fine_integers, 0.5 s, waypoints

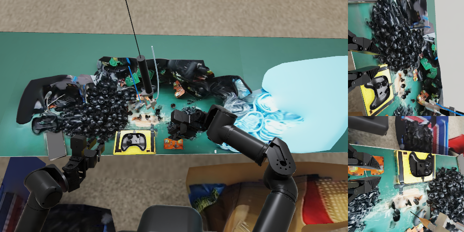R 530 -1 40, 1 60 -80, 100 -1 1, 16. L 454 315 117, 79 -14 -59, -18 -98 0, 27. Camera 36 -5 1150, 47 0 -88, 1 -100 1
53000,-91,4011,-18584,-18463,-6372,1635,45445,31452,11712,27229,-2456,13795,2679

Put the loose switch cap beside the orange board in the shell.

54205,-5982,1617,-16471,-20317,-5145,1644,45441,31453,11702,27244,-2459,13783,2711
